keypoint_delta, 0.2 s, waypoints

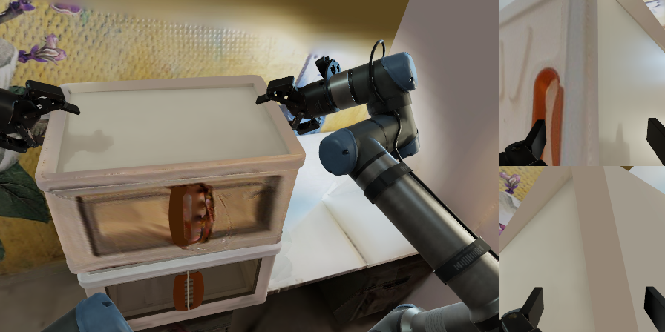R 95 468 713, -74 60 30, 64 77 4, 88. L -315 464 593, 60 61 52, 59 -77 23, 88. Camera 1043, 7 66 75, 99 -11 0

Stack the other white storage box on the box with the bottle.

R500502497498498497497500499 L503503498500497500500498501
